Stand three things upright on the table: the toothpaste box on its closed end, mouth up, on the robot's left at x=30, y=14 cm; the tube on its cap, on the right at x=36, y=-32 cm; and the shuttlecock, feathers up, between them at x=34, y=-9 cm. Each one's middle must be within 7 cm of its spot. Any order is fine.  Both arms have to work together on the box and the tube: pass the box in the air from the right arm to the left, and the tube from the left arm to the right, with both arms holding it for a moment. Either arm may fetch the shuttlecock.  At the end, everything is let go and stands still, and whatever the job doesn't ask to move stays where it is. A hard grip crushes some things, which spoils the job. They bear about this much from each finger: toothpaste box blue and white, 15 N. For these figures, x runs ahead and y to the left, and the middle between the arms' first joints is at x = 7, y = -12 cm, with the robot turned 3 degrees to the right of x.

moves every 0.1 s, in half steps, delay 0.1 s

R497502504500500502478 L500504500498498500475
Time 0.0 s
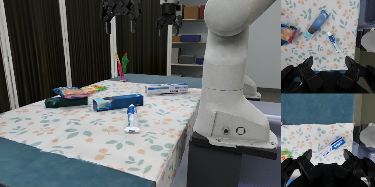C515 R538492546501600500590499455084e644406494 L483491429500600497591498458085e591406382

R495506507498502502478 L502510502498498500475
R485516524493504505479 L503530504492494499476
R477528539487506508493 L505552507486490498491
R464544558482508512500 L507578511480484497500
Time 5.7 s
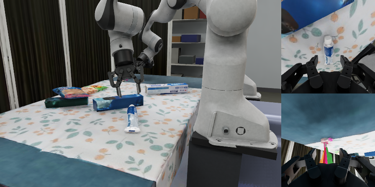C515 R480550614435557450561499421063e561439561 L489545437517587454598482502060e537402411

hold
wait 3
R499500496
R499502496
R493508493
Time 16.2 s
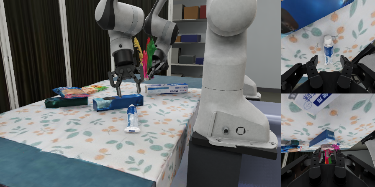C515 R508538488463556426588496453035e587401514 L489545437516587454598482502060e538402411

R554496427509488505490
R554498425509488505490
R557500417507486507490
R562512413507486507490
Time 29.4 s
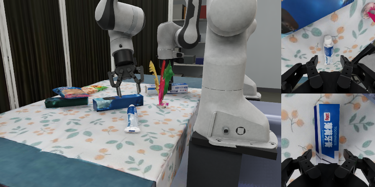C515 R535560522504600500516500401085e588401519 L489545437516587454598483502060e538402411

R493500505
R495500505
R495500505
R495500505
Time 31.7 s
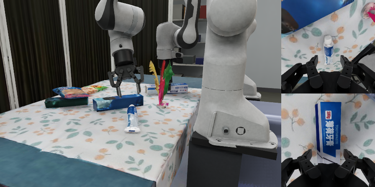C515 R534561522505600500516499401085e588401520 L489545437516587454598483502060e538402411

hold
hold
R500498500502500500469
R500498500502500500469
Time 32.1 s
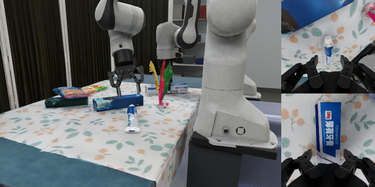C515 R534561522505600500517500401084e588401520 L489545437516587454598483502060e538402411

R500498500502502500470
R500498500500502500484
R500498502
hold
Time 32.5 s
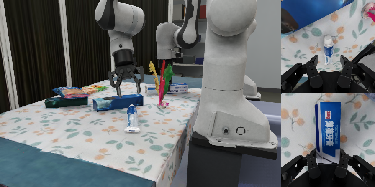C515 R534561522505600500517500401054e588401520 L489545437516587454598483502060e538402411

hold
hold
hold
hold
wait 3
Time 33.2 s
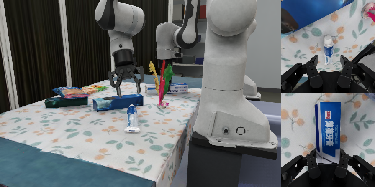C515 R534560522505600500515499401054e588401520 L489545437516587454598483502060e538402411

hold
hold
R501500504
R503500504
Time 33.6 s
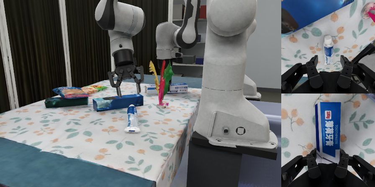C515 R534560522505600500515499401054e588401519 L489545437516587454598483502060e538402411

R501500504
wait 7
R502496502
R502492502
R500480500 L498494502502500500525
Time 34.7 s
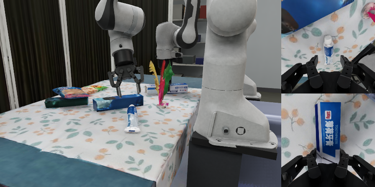C515 R534560522505600500516499401054e588401518 L489545437516587454598483502060e538402411

R496468497502498500500 L497490504502500500525
R487452494501490504500 L491470509512502502524
R476438495503482506500 L486450514518502502512
R463434487503476510500 L478426517527504506500
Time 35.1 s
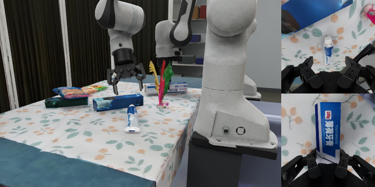C515 R532557520505600495519494402054e591400512 L489543439517589457598482501085e541401410

R452436480500472512500 L474410517531506508500
R453446478498474514500 L476412513531506510500
R453454476494474513500 L476410511531506510500
R451460473492474513500 L478412513531504510500
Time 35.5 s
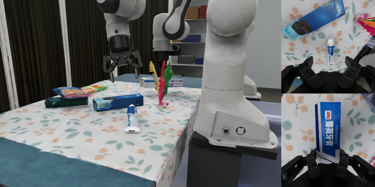C515 R525549517500600494534494406054e596399503 L484530443513595472599486497085e553398405

R450462469490472513500 L478412517533504510500
R463470475493482509500 L486440512523504507500
R461470473491482509500 L486440512523504507500
R458468468490478511500 L486438516526504505500
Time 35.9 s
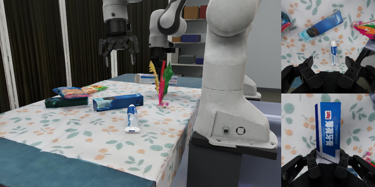C515 R518545514496599489548492413054e597399502 L480517446508599488599492493085e566398399

R450466463488474513500 L481426520530504504500
R443462458486470514500 L476416525531506506500
R439460456484468514500 L474410531531506506500
R443464458484472512500 L478416531527504506500
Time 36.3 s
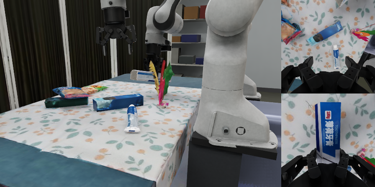C515 R512541510493598484561491421054e597399503 L477507449504600503599496490085e572399395

R436464453482468514500 L478424543524504503500
R430464448480464515500 L481430554520504501500
R444474454482472512500 L486452547512504498500
R438476451482470512500 L487464553506504497500
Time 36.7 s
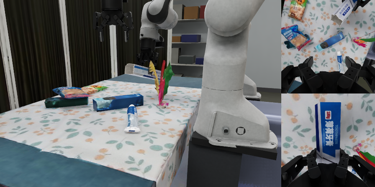C515 R503534506490597476574492434054e597399503 L474496455500599516599502489085e576400392

R432474447480466513500 L486474561503502494500
R444482452481474510500 L487486551501502494500
R434478449478472511500 L485494552499500492500
R428474446478468511500 L485500550497498492500
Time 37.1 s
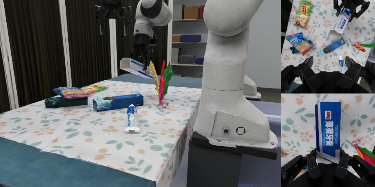C515 R496530501489595469584493447054e594399506 L473492461499598519599504487085e574399392

R442480452481474510500 L486504543495498491500
R434476449478470511500 L489504535495496491500
R434476449478468511500 L490506527495496491500
R442480452481472510500 L491506521495496491500
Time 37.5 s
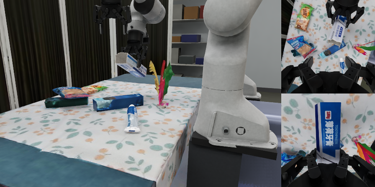C515 R487525496490591460593495464054e589400511 L472491466499598519599503486085e572399393

R442482454483476510500 L494506517495496493500
R447486459485478508500 L494506515495496493500
R453488459485478506500 L496506514495496493500
R459490462487480506500 L494506511495496493500
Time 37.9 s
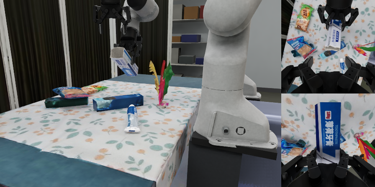C515 R480521492490588454597498475054e585402514 L472491466499598519599503486085e571399393

R469496472492486503500 L494506511495496493500
R475498474492488503500 L494506511495496493500
R479500475494488501500 L494506511495496493500
R479498475494488501500 L495506509497496494500
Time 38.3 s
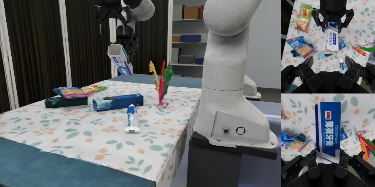C515 R478520490491587451598499481054e583403516 L472491467501598519599502487085e570399394

R477498475494488501500 L493506505
R477498475494490501500 L492504501
R479500475494490501500 L494502497
R481502475494492501500 L497500494
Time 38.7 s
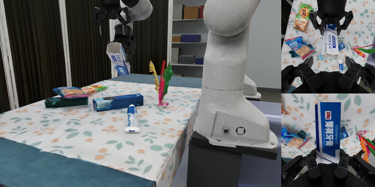C515 R475519489492586449599500486054e581403518 L472492468502598518599500488085e568398395

R485504478496494501500 L499498494
R488504480 L499498492
R490504481 L499498492
R492504483 L499498492
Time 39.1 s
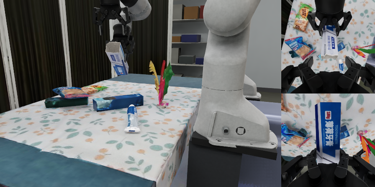C515 R474519489492585448599501487054e581404518 L472492468503598518599500488085e568398395

R492506483 L499498492
R494506483 L499498494
R494506483 L499498494
R494506483 L499498496
R494506483 L501500496
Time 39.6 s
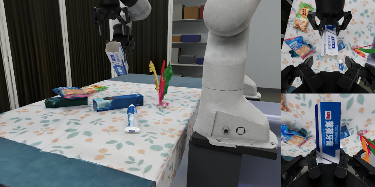C515 R474519488492585448599501487054e580404518 L471492468503598518599500488085e568398395

R494506483
R494506485
R493504491
R494502497
R496502501
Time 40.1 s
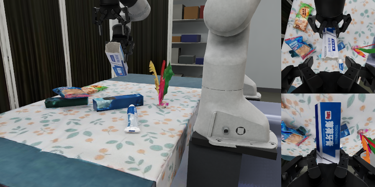C515 R474519486494585447599500488054e579404519 L471492468503598518599500488085e568398395

R497500504
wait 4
L502504498
L502512500
L502522502
L501538506
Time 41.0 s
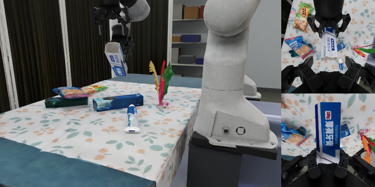C515 R474519486493585447599500488054e579404519 L472492468503598517599499488085e568398396

L499548510
L494544511
L492544513
L492542513
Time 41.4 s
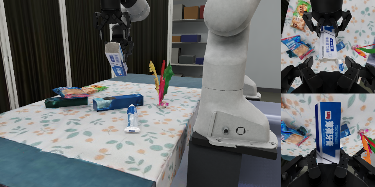C515 R473519486493585447599500488054e579404519 L472498468503599516599499488085e566398397

L492538513
L494536513
L494532513502500502500
L496530516
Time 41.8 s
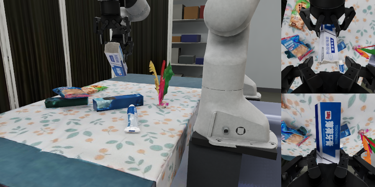C515 R473519486493585447599501488054e579404519 L472502469503599516599499488085e564398398

L496528516
L494524513
L494520511
L494518511
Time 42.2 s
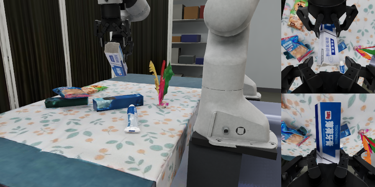C515 R473519486493585447599500488054e579404519 L472504469503599516599499487085e563398398

L495516509
L497514510
L497512510
L497512510
